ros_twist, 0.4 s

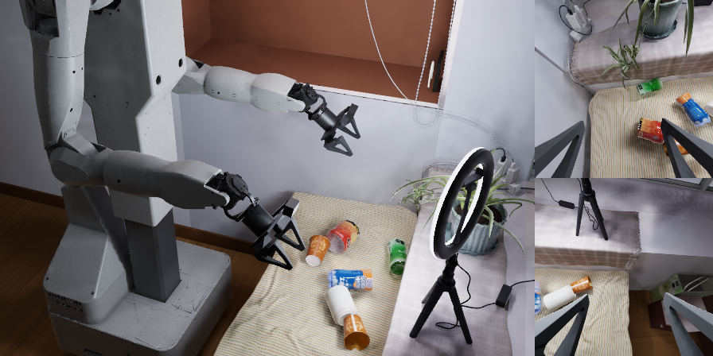R 604 -295 398, 80 -8 -59, 1 -99 15, 89. L 589 292 367, 76 9 -65, -2 -99 -15, 89. Base. Camera 933 -1278 1323, -31 77 -56, 93 37 0

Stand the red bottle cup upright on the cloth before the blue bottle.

right_twist: {linear: {x: 0.000, y: 0.000, z: -0.070}, angular: {x: 0.00, y: 0.00, z: 0.00}}
right_gripper: {position: 0.090}
left_twist: {linear: {x: 0.000, y: 0.000, z: -0.070}, angular: {x: 0.00, y: 0.00, z: 0.00}}
left_gripper: {position: 0.089}
cmd_vel: {linear: {x: 0.000, y: 0.000}, angular: {z: 0.000}}
